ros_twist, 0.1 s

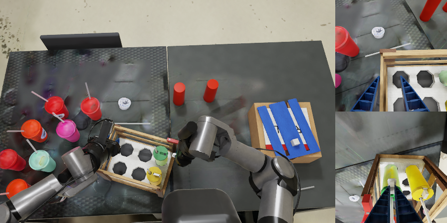R 347 -8 196, 5 26 -97, -97 25 1, 7. L 424 247 176, 61 -21 -76, -32 -95 0, 37. Camera 67 30 1308, 38 -1 -92, -3 -100 -1

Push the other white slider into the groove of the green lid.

right_twist: {linear: {x: 0.011, y: 0.003, z: -0.067}, angular: {x: -0.06, y: -0.02, z: -0.33}}
right_gripper: {position: 0.000}
left_twist: {linear: {x: 0.000, y: 0.000, z: 0.000}, angular: {x: 0.00, y: 0.00, z: 0.00}}
left_gripper: {position: 0.036}
